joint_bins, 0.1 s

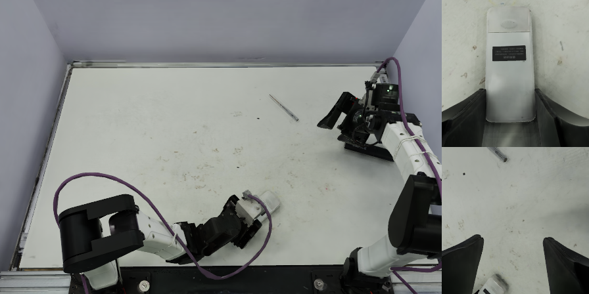R joints -9 90 66 -28 -19 24, 391 -292 131, 62 25 -74, -26 -83 -49, 67. L joints -73 97 30 37 -20 -10, 167 -47 23, 58 -66 -48, -77 -64 -3, 54. Camera -153 26 947, 51 0 -86, -1 -100 0

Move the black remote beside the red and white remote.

126 131 132 122 132 138 187 128 128 128 129 128 128 58
